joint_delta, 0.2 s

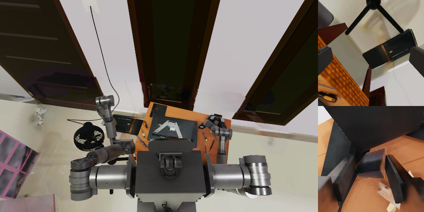R joints 104 -92 -84 -105 -9 83 32, 487 -362 25, 57 -16 -81, -56 -79 -24, 32. L joints -121 -107 87 -104 21 134 -128, 458 411 117, -1 -1 -100, 68 73 -2, 80. Camera -198 27 1380, 54 2 -84, 0 -100 -2

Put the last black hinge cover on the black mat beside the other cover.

R500500500500500500500497
